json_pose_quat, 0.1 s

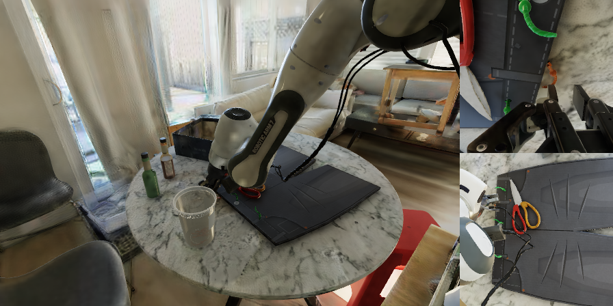R 676 185 30, 38 6 -92, -14 99 0, 24. Camera 112 516 515, 72 -53 -45, -61 -79 -3
{"arm": {"position": [0.676, 0.185, 0.030], "rotation": [0.197, -0.071, 0.978, 0.014], "gripper": 0.024}}

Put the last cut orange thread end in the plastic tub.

{"arm": {"position": [0.679, 0.185, 0.025], "rotation": [0.205, -0.070, 0.976, 0.017]}}
